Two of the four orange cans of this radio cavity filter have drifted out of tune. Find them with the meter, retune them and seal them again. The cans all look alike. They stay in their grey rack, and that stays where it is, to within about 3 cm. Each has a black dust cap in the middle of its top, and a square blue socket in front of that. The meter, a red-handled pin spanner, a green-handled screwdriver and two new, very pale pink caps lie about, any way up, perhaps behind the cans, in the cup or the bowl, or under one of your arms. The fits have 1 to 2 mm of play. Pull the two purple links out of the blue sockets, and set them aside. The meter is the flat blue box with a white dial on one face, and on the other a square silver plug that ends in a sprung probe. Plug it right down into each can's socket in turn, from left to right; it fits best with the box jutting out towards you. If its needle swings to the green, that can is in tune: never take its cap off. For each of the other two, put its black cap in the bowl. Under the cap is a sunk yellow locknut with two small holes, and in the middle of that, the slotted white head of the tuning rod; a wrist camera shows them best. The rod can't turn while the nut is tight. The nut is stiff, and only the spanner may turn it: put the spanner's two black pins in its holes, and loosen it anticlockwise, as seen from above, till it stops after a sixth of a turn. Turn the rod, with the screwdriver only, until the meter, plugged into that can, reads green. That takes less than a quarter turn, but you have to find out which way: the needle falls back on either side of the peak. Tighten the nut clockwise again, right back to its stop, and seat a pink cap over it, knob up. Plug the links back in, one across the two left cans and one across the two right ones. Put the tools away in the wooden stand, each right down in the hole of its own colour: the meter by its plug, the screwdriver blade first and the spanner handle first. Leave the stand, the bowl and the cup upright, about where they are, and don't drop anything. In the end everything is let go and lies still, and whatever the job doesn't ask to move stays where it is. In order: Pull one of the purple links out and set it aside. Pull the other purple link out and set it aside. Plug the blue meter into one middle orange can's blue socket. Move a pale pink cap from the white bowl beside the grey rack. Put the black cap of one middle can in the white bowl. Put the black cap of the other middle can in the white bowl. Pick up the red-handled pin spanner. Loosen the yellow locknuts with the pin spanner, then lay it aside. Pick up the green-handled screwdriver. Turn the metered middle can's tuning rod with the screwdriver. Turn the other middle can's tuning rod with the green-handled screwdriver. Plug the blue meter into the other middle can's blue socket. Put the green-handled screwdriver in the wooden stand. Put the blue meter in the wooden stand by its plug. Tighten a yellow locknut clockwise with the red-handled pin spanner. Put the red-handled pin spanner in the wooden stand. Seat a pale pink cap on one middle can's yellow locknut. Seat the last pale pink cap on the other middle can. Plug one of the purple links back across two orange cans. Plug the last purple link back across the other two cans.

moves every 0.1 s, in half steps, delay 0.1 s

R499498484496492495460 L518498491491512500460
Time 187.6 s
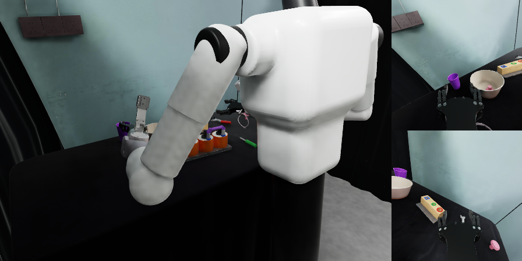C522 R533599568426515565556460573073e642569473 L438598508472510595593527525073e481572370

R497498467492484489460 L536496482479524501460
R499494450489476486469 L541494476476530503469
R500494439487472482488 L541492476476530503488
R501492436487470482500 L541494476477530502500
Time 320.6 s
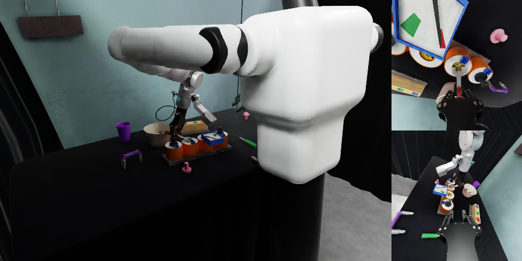C522 R544587527416546471451458576029e650516500 L481611506473595516447499415014e463514432

L502488501
L502490501e507474508
L502492501e509470509
L500474504
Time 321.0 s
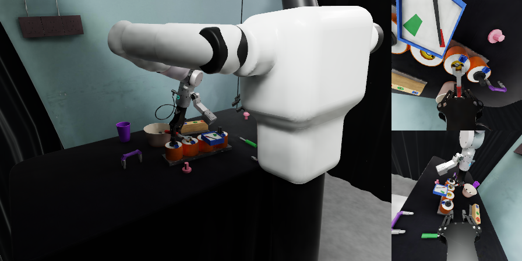C522 R544587527416546471451458576029e650516500 L481610506473595515448499415014e463511432

L502460505
L511446510503510499490
L518438514505518496490e498448490
L525446517507528495490e497448487
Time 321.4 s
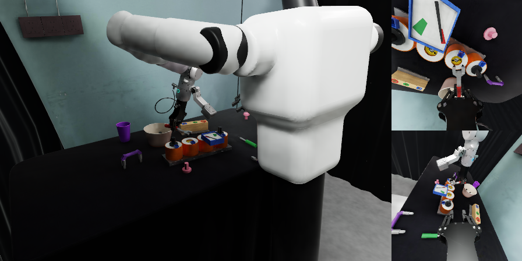C522 R544587527416546471451458576029e650516500 L483601506475595517443500418014e463504431

L524454523508536497490
L530466520506538496490
L534470522509538496490
L538476522508538497490
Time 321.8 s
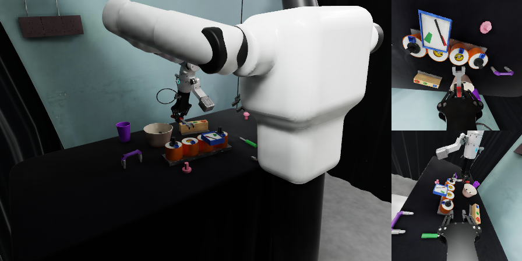C522 R544587527416546471451458576029e650516500 L487595509482595526425504434014e463498429

L538478522507538499490
L542484524507538499490
L546488524506540501490
L551496524503540504490
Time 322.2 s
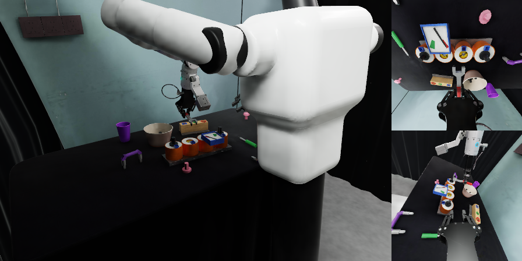C522 R544587527416546471451458576029e650516500 L495592514492593535408507460014e463496429

L552502526500538504490
L554520530498534504490
L557536529495532504490
L545534521495524504490
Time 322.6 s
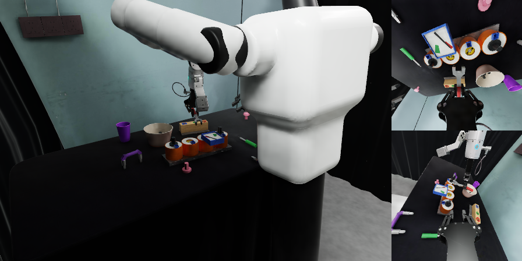C522 R544587527416546471451458576029e650516500 L505595520497594535401502485014e468497435

L535532515496516503490
L529534514496512500490e516538522
L529532510496512500490e512540517
L525526508498508499490
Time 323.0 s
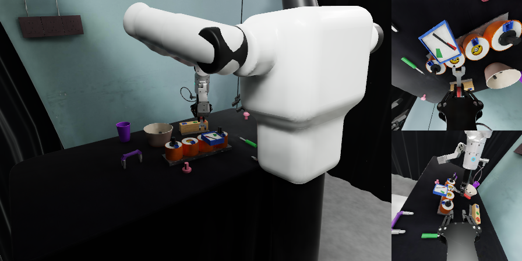C522 R544587527416546471451458576029e650516500 L509601522498594533400500494014e473502440

L523520507499508497490
L519516507498506499490
L513510505
L510510503e499524502
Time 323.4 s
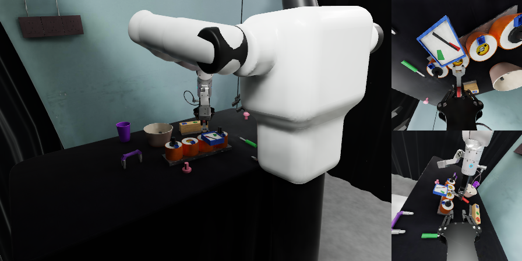C522 R544587527416546471451458576029e650516500 L513605523499595532400500498014e475506442

L505514503e495528497
L507516499499502497490
L506512501
L506506501
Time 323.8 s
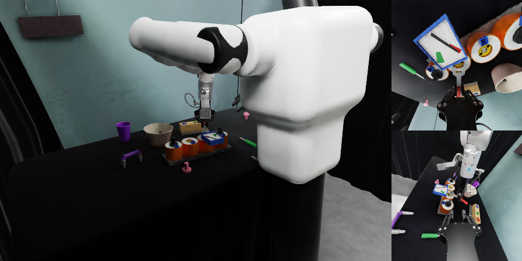C522 R544587527416546471451458576029e650516500 L513608524499595532400499499014e475510442

L506502501
L506500501
L506500501
L506500501
L506498501
L504498502
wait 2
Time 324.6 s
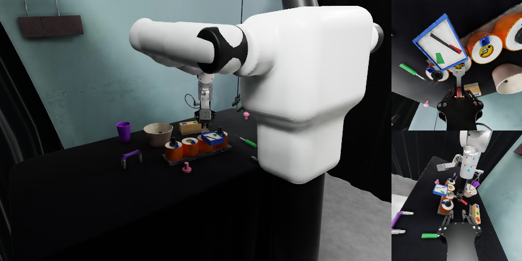C522 R544587527416546471451458576029e650516500 L513608524500595532400500499014e475510442

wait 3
L502504501499504502490
L503508499498506504490
L501510498
L499510497
L498512499e494524495
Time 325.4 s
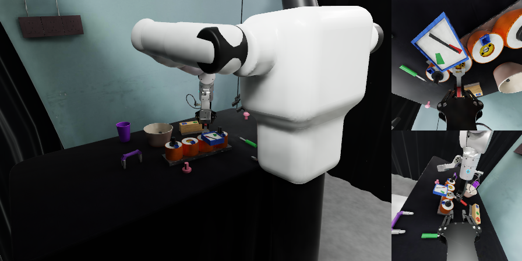C522 R544587527416546471451458576029e650516500 L514609524499595531400499502014e476511443

L498516499e494528495
L499514497
L498510499
L498504499
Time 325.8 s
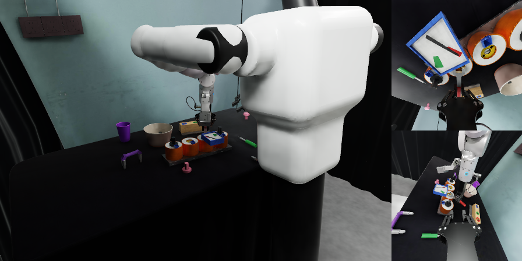C522 R544587527416546471451458576029e650516500 L514612524499595531400498502014e475514443

hold
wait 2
L491500500503488499490
L485500499500476500490
L479502498500468500490
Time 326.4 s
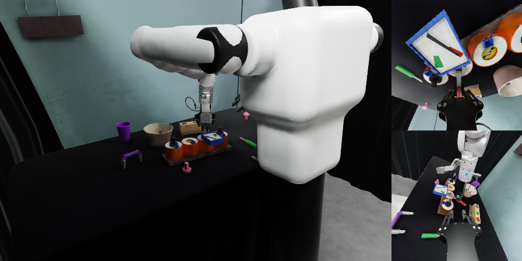C522 R544587527416546471451458576029e650516500 L513612524497595531400499496014e475515442

L475502496500464500490
L474502494500462500490e493526492
L474500494500462500490e493528492
L476500490501460498490
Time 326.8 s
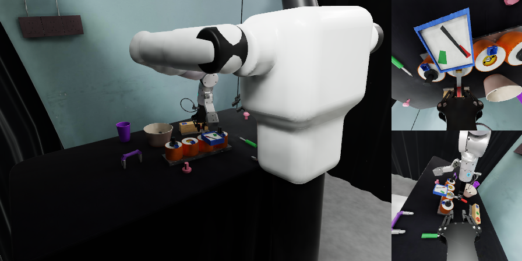C522 R544587527416546471451458576029e650516500 L508612523489595529405498470014e474518441

L476500490500460500490
L477502488500462500490
L478502486500462500490
L479500485500462500490
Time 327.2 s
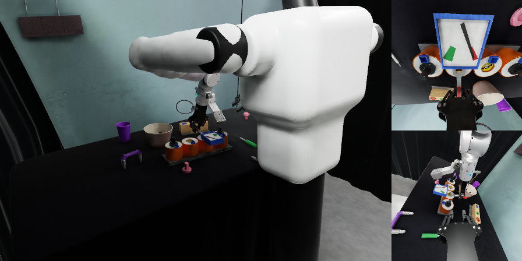C522 R544587527416546471451458576029e650516500 L502612520480595525419498441014e474521441

L480500483500462500490
L482500482500462500490e503486504
L484500483500466500490e505480507
L490500488499480502490
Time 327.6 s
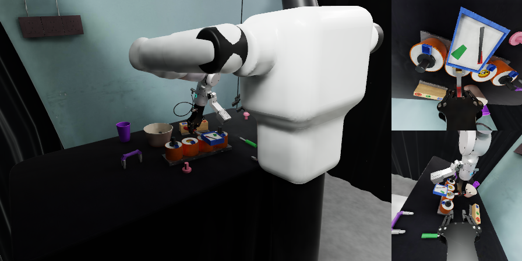C522 R544587527416546471451458576029e650516500 L499612517475595519436499423014e474521441

L492500489500482500490
L491500487500478500490
L491500487500478500490e505480507
L494500490500482500490e509474509
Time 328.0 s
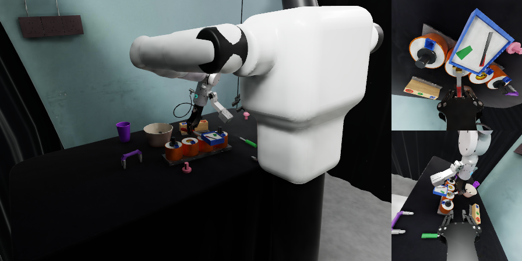C522 R544587527416546471451458576029e650516500 L497612515473595515449499414014e474520441

L493498492499488502490
L496500491499486502490
L495500493499490502490
L496502494e503490504
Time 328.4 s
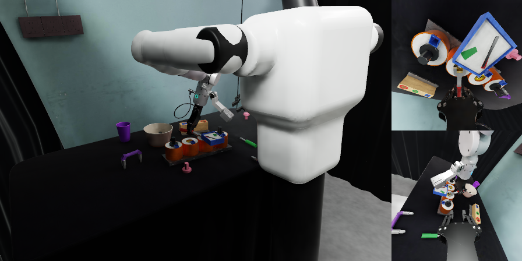C522 R544587527416546471451458576029e650516500 L497612514471595513457500410014e475517442

L496502494e501490503
L495502493
L496502494
L496502494
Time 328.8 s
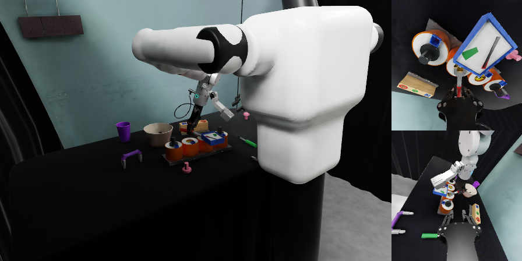C522 R544587527416546471451458576029e650516500 L497612514471595513458500409014e476516443

L496502494
L496502494
L496502494
L496502495
L496502495
L496502494
L496502494
L499502502498512499490
L504502511498524499490
L503500508500516500490
L502498505
L501496503
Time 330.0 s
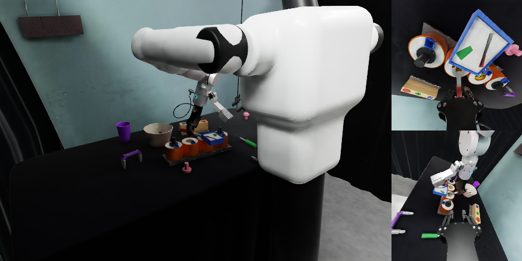C522 R544587527416546471451458576029e650516500 L497612514472595514450499414014e475515443

L501494503
L500490504e506476505
L502486505e508472506
L501484507
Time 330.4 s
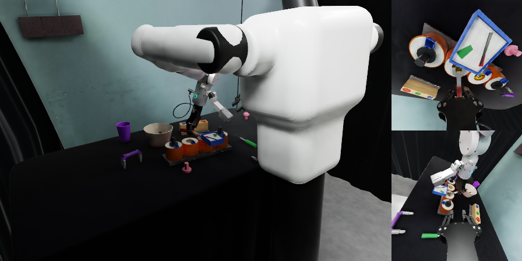C522 R544587527416546471451458576029e650516500 L497611514473595514450499413014e476513443

L503490504
L504472505
L504452506
L490438484501508498490
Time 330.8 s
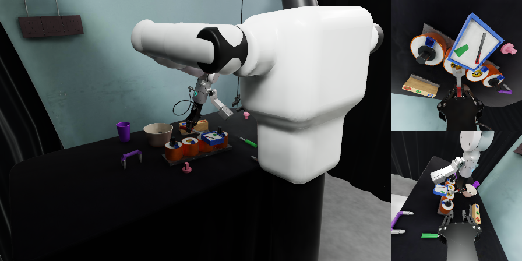C522 R544587527416546471451458576029e650516500 L497608514472595514450498414014e475510442

L480436456500512496490e456428458
L471454443500512496490e454430450
L465470444501514498490
L470482440499514497490
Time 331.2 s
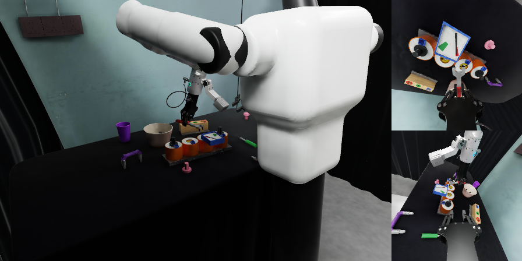C522 R544587527416546471451458576029e650516500 L492598504475596514444498417014e468499435

L482486464501510498490
L483494462502510496490e481468466
L478500451500512496490e476466454
L466500438499512497490
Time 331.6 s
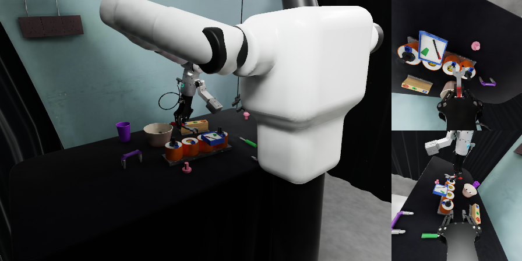C522 R544587527416546471451458576029e650516500 L487597493478597515438498421014e461494426

L481498461501508498490
L484504461499508497490
L480512452500514496490
L473516439498512495490
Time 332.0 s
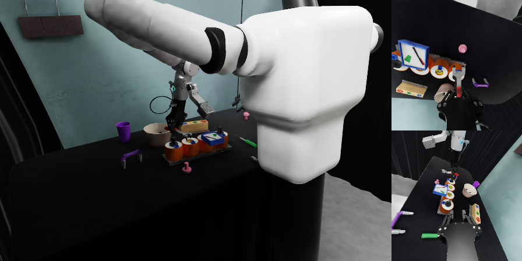C522 R544587527416546471451458576029e650516500 L482598483481597515433498426014e456492417

L484510461500508496490
L484514465500508496490e475526452
L481524454499512497490e470538440
L481534441498510495490
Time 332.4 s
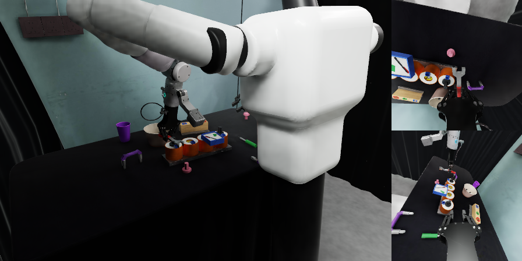C522 R544587527416546471451458576029e650516500 L476602473483597515428498431014e451494406

L493522461498508495490
L490526463498506495490
L484534461500510496490e482544442
L480544447497510496490e482556430
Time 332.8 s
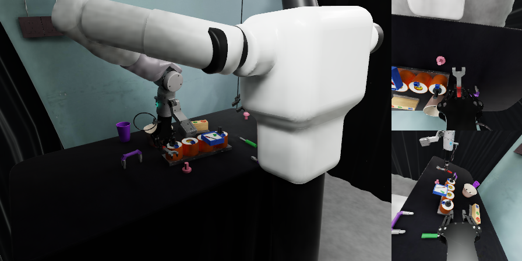C522 R544587527416546471451458576029e650516500 L472608464486598514424498435014e447498397

L494530463498504495490
L498534477500504496490
L496542482502506496490
L493546474499504497490e497540474
